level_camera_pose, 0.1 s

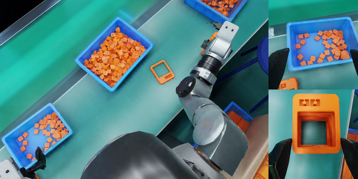R 296 708 370, 32 83 46, 83 0 -56, 63. L -303 623 -9, -38 61 70, 87 -3 49, 82. Camera 776, 0 96 29, 100 0 0
R574677343532583546583500444063 L424656248462561570587497549082

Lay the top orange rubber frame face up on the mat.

R572673342528583548586500449053
